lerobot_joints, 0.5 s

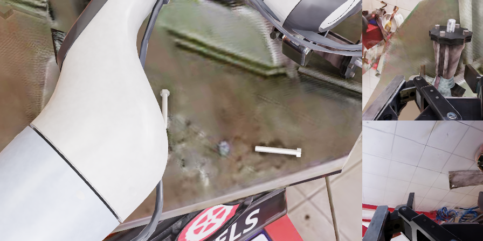R joints -1 -63 -9 -159 -5 126 -6, 351 -437 -99, 49 1 -87, 0 100 1, 88. L joints -3 23 -15 -53 20 87 -99, 684 280 33, 25 16 -96, -97 10 -23, 58. Camera 13 55 810, 50 31 -81, 53 -85 1
{"right_j1.pos": -1.2, "right_j2.pos": -63.4, "right_j3.pos": -9.1, "right_j4.pos": -159.2, "right_j5.pos": -4.9, "right_j6.pos": 126.1, "right_j7.pos": -5.8, "right_grip.pos": 100, "left_j1.pos": -3.5, "left_j2.pos": 23.3, "left_j3.pos": -15.3, "left_j4.pos": -52.5, "left_j5.pos": 19.7, "left_j6.pos": 86.7, "left_j7.pos": -99.2, "left_grip.pos": 66}

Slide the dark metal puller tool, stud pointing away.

{"right_j1.pos": -1.2, "right_j2.pos": -63.4, "right_j3.pos": -9.1, "right_j4.pos": -159.2, "right_j5.pos": -4.9, "right_j6.pos": 126.1, "right_j7.pos": -5.8, "right_grip.pos": 99, "left_j1.pos": -3.3, "left_j2.pos": 23.0, "left_j3.pos": -15.3, "left_j4.pos": -53.5, "left_j5.pos": 18.8, "left_j6.pos": 86.8, "left_j7.pos": -99.1, "left_grip.pos": 65}
